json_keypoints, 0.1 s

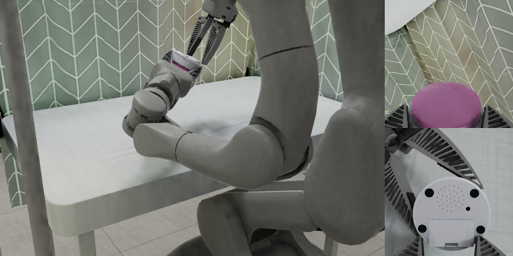R 473 0 197, 14 37 -92, 98 9 19, 55. L 467 50 183, 68 -73 13, 61 65 46, 80. Camera -476 648 427, 78 -52 -36, -55 -83 1
{"right": {"points": [455.5, -44.2, 306.8, 435.9, -3.0, 189.6, 509.5, 3.7, 203.8]}, "left": {"points": [386.0, 136.6, 167.6, 497.4, 81.7, 205.9, 437.0, 17.3, 159.6]}}

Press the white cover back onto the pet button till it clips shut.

{"right": {"points": [455.9, -53.7, 310.9, 435.9, 1.5, 199.8, 509.0, 6.5, 214.2]}, "left": {"points": [385.9, 136.5, 167.5, 485.4, 68.9, 196.7, 449.0, 30.0, 168.7]}}
